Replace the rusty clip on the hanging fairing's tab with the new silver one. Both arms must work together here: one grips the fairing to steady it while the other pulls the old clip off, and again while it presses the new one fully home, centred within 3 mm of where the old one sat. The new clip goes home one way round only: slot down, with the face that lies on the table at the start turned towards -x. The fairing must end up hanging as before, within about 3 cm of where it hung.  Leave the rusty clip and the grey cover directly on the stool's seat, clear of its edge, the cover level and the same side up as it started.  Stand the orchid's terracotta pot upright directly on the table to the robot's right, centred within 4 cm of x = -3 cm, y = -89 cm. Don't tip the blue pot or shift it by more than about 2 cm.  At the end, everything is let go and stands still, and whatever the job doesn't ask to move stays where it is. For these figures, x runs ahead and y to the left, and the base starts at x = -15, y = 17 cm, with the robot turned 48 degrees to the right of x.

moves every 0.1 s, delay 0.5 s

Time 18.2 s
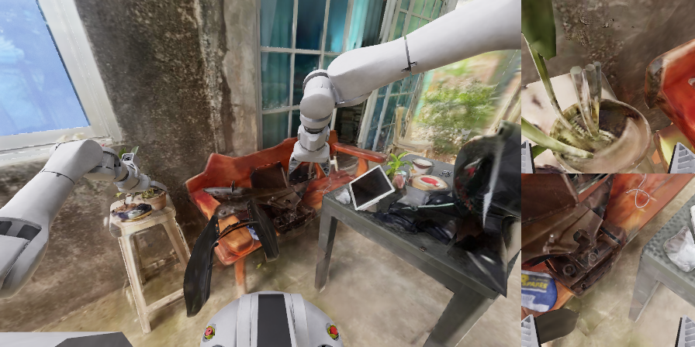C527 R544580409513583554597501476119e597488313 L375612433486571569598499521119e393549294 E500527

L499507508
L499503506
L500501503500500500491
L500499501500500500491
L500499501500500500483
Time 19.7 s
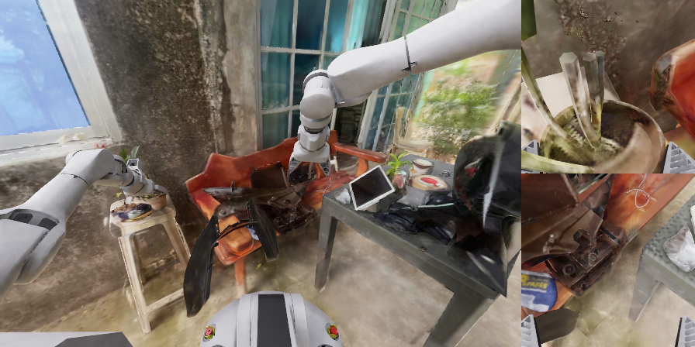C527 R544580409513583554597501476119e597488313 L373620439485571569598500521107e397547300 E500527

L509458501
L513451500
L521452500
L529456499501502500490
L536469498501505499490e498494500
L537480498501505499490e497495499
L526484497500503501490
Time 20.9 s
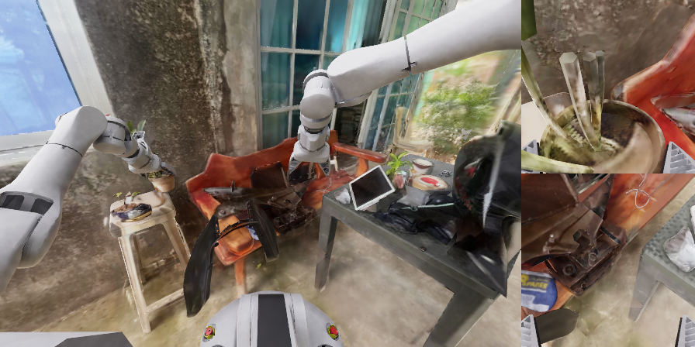C527 R544580409513583554597501476119e597488313 L390593436488571570599499517107e396544300 E500527

L524488498501503501490
L539491497500506500490
L522493498500503500490
L521491499501503500490
L530491497501504500490e499493502
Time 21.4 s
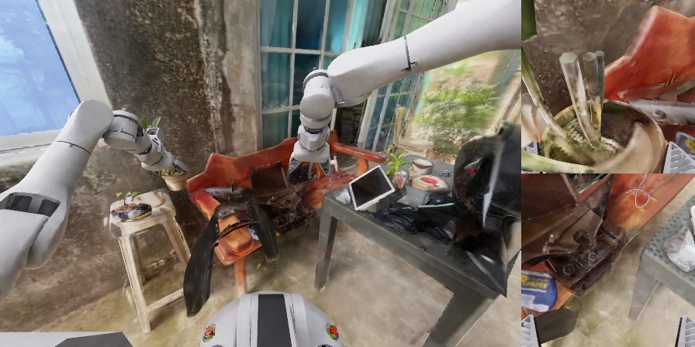C527 R543580409513583554597501476119e597488313 L406589434494571570600499509107e397545301 E500527

L538490496500505499490e500491504
L516489499
L518488500501502500490
L530490498501504500490
L539489497501506500490e500488504
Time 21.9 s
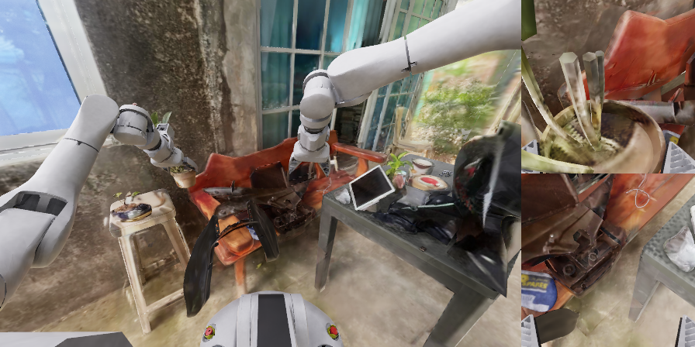C527 R543580409513583554597501476119e597488313 L419586433498571570600500503107e398545303 E500527

L524493498500503500490e494483500
L515486500501501500490
L523485499502503500490
L536487497501505499490
L523492498500503499490e498484502
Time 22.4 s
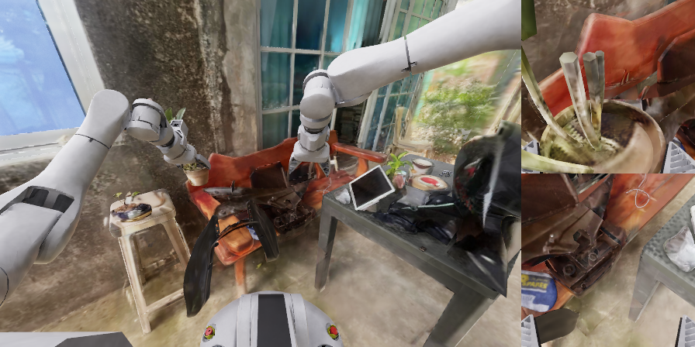C527 R543580409513583554597501476119e597488313 L434583431503571570600500496107e400544305 E500527

L516489500501502499490
L515487500502502500490
L520491499
L518493499500502499490e498483502
L511489500e497482501
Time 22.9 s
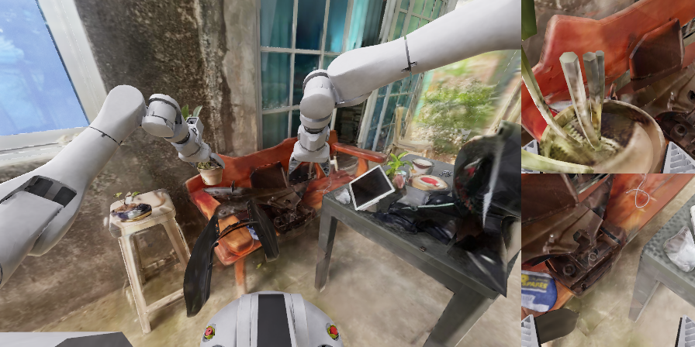C527 R543580409513583554597501476119e597488313 L447581429507572569599500490107e400539307 E500527

L507488502502501500490
L507491501
L506495500
L506496500e496483499
L508496499500501499490e495478498
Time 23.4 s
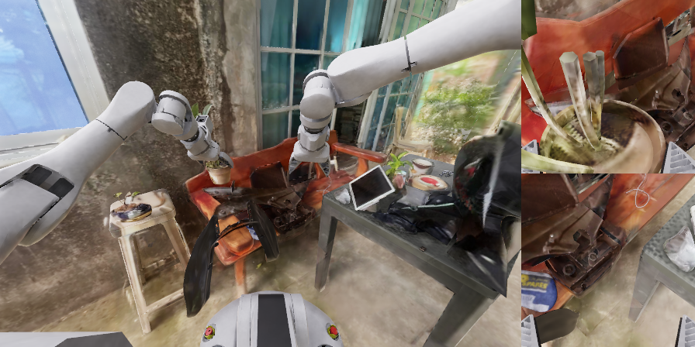C527 R543580409513583554597501476119e597488313 L456579428511572569599500485107e400533308 E500527

L503487503
L503489503
L504497500
L502497500e498491499
L501498500e498491498
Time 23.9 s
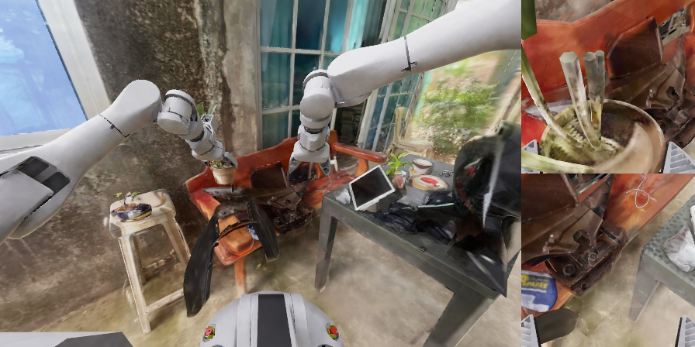C527 R543580409513583554597501476119e597488313 L461578427511572569599500483107e400528309 E500527

L499493502
L500495501
L500497500
hold
hold
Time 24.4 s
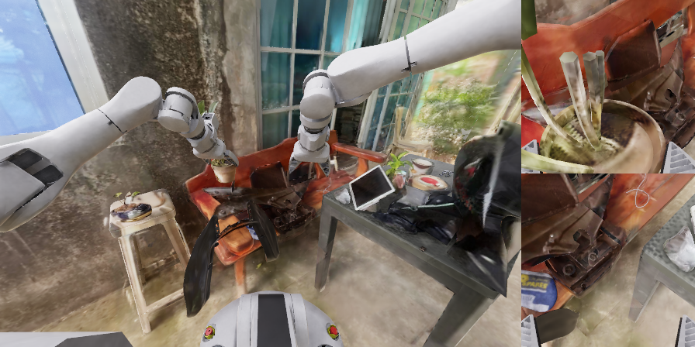C527 R543580409513583554597501476119e597488313 L462577427512571569599500483107e399524309 E500527

hold
hold
hold
hold
B504498495
B508495489
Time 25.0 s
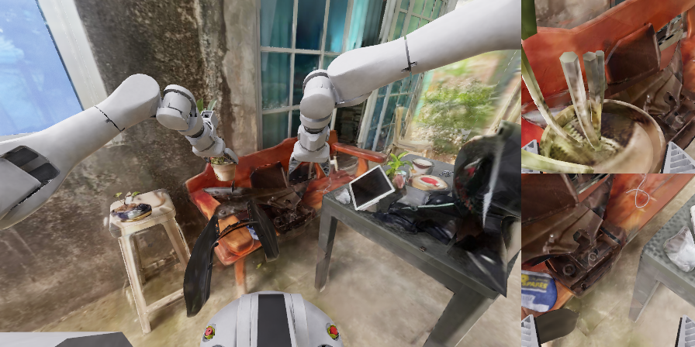C527 R543580409513583554597501476119e597488313 L461575428512571570599500483107e399523309 E500527

B511491485
B514488482
B515486482
B516485481
B516484481
B516484481
B516484481
B516484481
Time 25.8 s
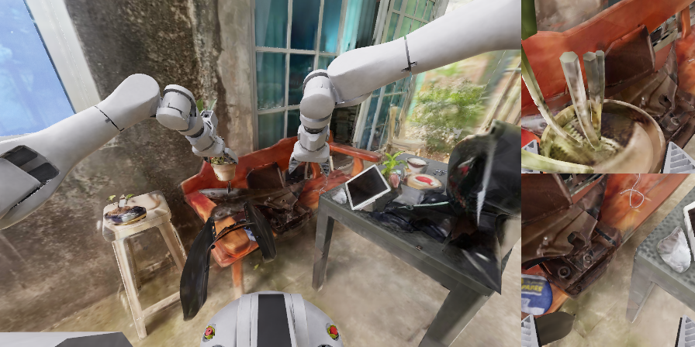C527 R539580405513583554597501475119e592489308 L457576425513571570598499483107e394524306 E500527

B516485481
B516485481
B516485481
B515484481
B515484481
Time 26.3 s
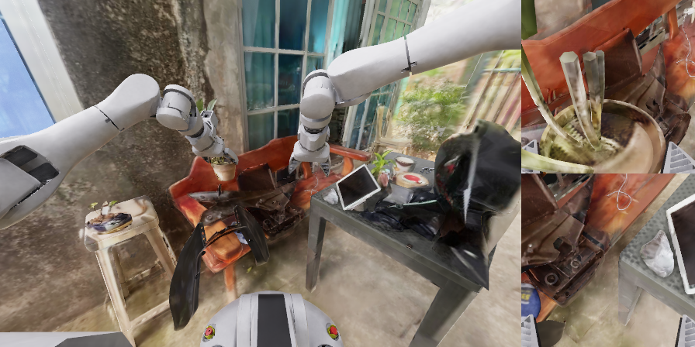C527 R543580407514583554597501474119e595489310 L461576427513571570598499482107e397524308 E500527

B516484481
B516484481
B516485481
B516485481
B516485481
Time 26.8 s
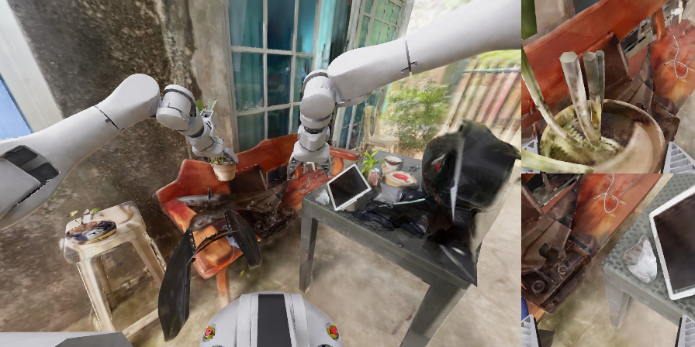C526 R543579408513583554597501475119e597488312 L461575427512571570599499483107e398523308 E500527

B516485481
B516484481
B516484481
B516484481
B516484481
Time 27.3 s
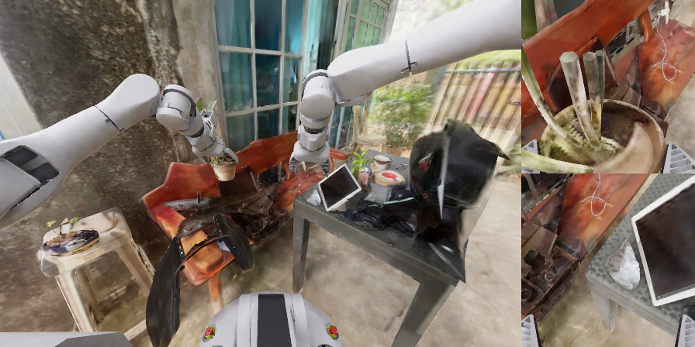C527 R545580409513583554597501475119e598489312 L463575429513571570598499483107e399523310 E500527

B516485481
B516485481
B516485481
B516485481
B516485481
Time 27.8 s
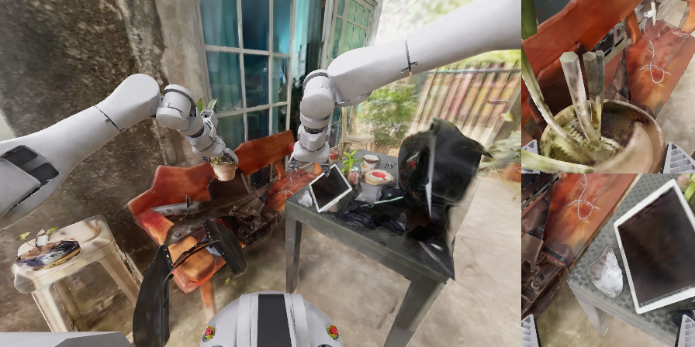C527 R544580409513583554597501475119e596489312 L462575428513571570598499482107e398523310 E500527

B516484481
B516484481
B516484481
B516485481
B516485481
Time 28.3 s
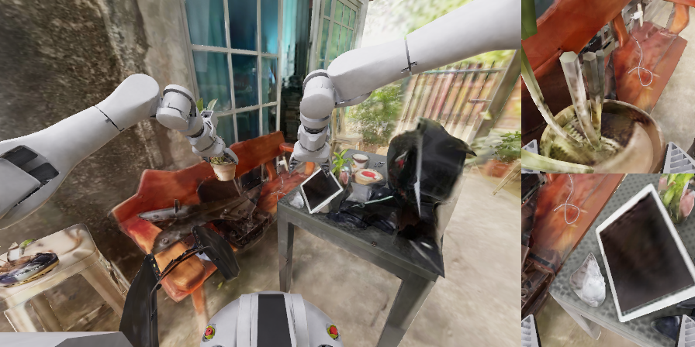C526 R547582410513583554597501476119e601490314 L465577429512571570599499483107e403525309 E500527

B516485481
B516485481
B516485481
B516485481
B516485481
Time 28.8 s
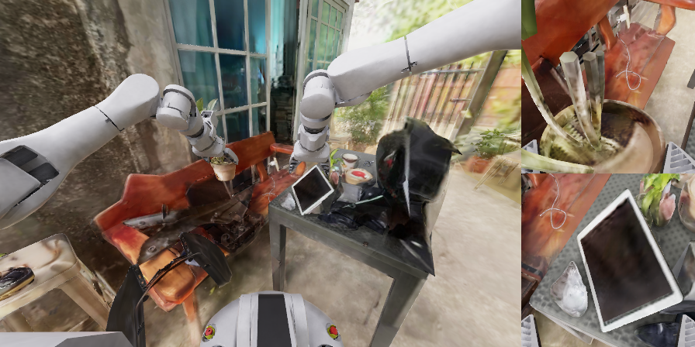C527 R544582407513583554597501475119e597491311 L461578427512571570599499483107e398526308 E500527

B517485481
B517485481
B517485481
B516485481
B516485481
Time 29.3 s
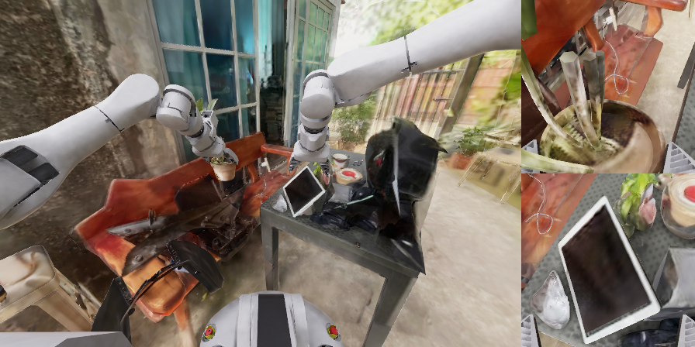C527 R543579404513583554597501476119e597487308 L461574423512571570599499483107e398522304 E500527

B516485481
B516485481
B516485481
B517485481
B517485481
